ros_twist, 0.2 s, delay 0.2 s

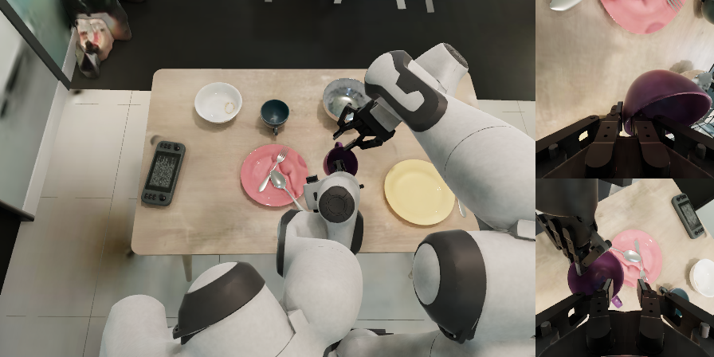R 533 -190 268, -10 48 -87, 61 72 33, 32. L 459 -206 171, 50 -26 -82, 86 25 44, 9. Camera 80 24 1094, 38 -1 -92, 1 -100 2

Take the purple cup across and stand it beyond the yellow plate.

right_twist: {linear: {x: -0.001, y: 0.002, z: 0.001}, angular: {x: 0.00, y: 0.00, z: 0.00}}
right_gripper: {position: 0.032}
left_twist: {linear: {x: 0.002, y: 0.001, z: -0.002}, angular: {x: 0.00, y: 0.00, z: 0.00}}
left_gripper: {position: 0.000}
